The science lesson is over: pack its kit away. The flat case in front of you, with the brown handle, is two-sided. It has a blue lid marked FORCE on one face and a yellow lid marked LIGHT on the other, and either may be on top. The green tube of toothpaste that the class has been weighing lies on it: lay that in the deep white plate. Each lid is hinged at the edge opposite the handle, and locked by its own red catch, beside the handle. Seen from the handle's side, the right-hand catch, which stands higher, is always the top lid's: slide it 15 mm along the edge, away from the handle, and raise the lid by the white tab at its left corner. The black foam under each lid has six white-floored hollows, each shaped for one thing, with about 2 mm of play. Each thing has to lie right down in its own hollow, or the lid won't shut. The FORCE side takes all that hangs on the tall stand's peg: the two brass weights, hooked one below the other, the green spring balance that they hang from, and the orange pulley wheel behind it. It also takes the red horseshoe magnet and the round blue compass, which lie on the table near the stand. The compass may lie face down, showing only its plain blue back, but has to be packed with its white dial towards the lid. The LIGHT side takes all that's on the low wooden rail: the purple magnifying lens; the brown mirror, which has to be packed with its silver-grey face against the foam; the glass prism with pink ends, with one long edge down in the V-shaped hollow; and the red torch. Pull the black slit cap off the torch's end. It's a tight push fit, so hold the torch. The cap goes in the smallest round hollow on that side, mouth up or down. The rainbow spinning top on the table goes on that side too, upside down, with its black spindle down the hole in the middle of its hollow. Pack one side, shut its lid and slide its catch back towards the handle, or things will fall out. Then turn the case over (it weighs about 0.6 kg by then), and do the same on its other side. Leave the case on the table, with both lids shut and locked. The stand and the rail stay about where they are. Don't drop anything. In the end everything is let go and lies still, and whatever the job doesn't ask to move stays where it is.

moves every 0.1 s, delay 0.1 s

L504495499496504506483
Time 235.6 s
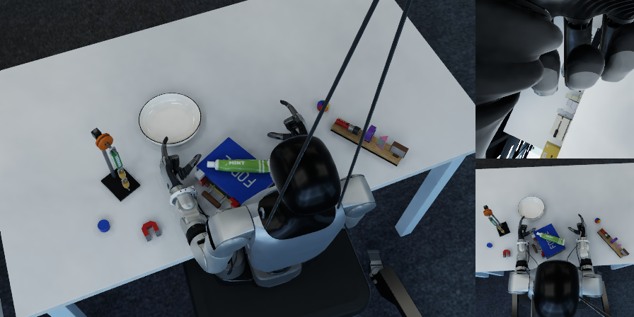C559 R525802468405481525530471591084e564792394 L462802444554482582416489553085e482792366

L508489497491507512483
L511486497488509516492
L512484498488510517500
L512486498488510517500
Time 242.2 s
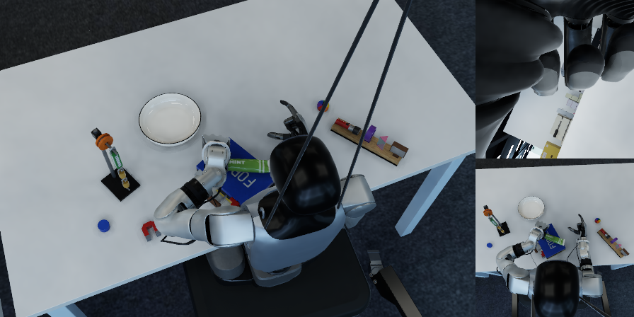C559 R525802468405481525530471591084e564792394 L488803437517598487500513599069e459773382

hold
L501500497501500493482
L501498495502500487482
L501497494502500483493
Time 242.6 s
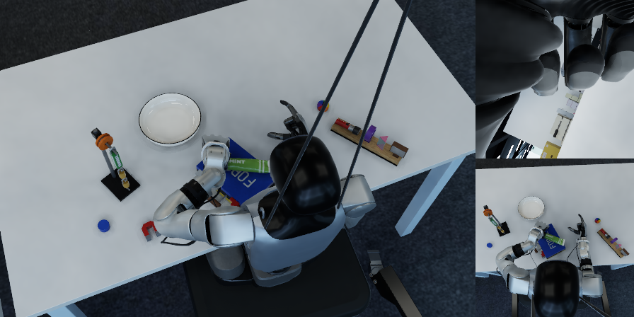C559 R525802468405481525530471591084e564792394 L488803436521597489500512599054e459774381

L502496495503500482500
L502497496503500481500
L502498496503500481500
L502498496503500481500
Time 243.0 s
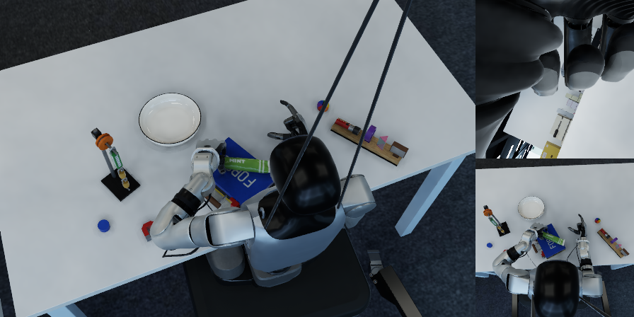C559 R525802468405481525530471591084e564792394 L488802434541591491502509600050e458775374

L501498496503500481500
L501498497502500487460
L501499498501500494460
L501501498499500498474
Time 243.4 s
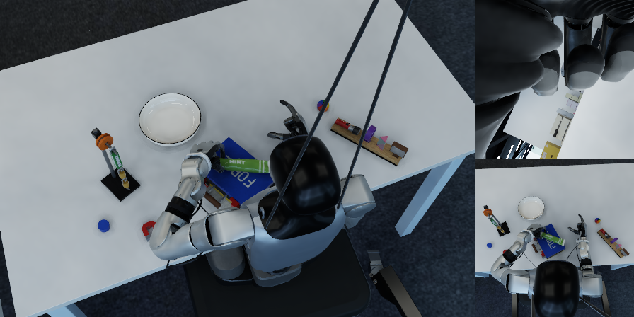C559 R525802468405481525530471591084e564792394 L488802434556582495502505600028e458776369

L501501499500500499476
L501501499499500499476
L501501499499500499476
hold
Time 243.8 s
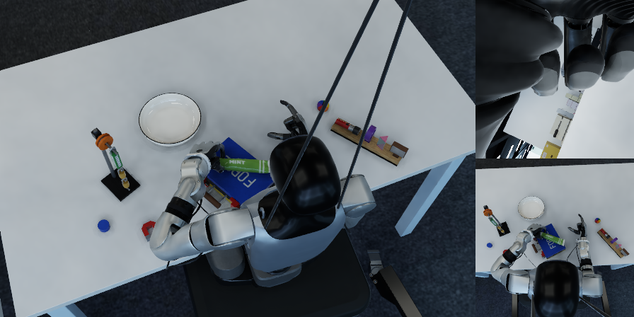C559 R525802468405481525530471591084e564792394 L488802434557582495502505600028e458777369

hold
hold
hold
L500493499
L499485500
